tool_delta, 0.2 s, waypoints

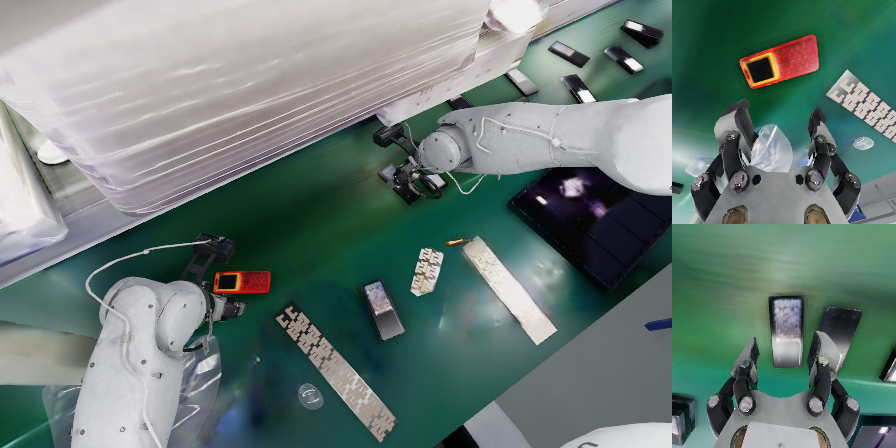R 176 727 473, -23 93 29, 77 -1 63, 71. L -219 685 143, 7 96 27, 97 0 -25, 73. Camera 768, 1 91 42, 100 -1 0

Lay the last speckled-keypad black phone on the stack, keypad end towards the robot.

R496503509501500499501 L500500500500500500499
